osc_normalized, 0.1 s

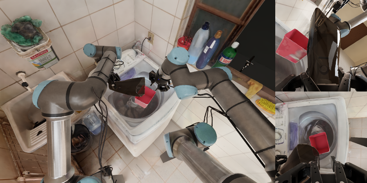R 340 -186 433, 25 9 -97, -91 -33 -26, 36. L 507 -4 310, -85 -21 -48, -50 57 65, 72. Camera -19 84 1081, 48 -21 -85, -40 -91 0

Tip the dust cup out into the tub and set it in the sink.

[0.000, 0.000, 0.000, 0.000, 0.000, 0.000, 0.18, 0.000, 0.000, 0.000, -0.003, -0.001, 0.002, 0.27]
